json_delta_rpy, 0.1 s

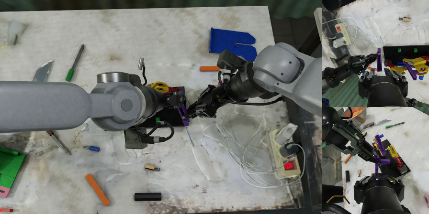R 420 -88 126, -7 61 -79, 90 -30 -31, 9. L 445 -64 185, 35 -44 -83, 16 90 -41, 33. Camera 119 -7 996, 35 -2 -94, -5 -100 0

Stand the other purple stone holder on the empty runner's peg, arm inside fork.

{"right": {"grip": 0.00}, "left": {"position": {"x": 0.2, "y": 0.3, "z": 0.1}, "grip": 0.00}}
